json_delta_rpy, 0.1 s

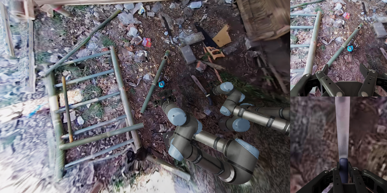R 334 -189 59, 0 0 -100, 26 -96 0, 27. L 374 343 434, 48 -2 -88, 1 -100 3, 87. Camera 255 494 1256, 19 -5 -98, -26 -96 0

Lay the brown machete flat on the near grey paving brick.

{"right": {"position": {"x": -0.2, "y": -0.4, "z": 5.5}, "grip": 0.00}}
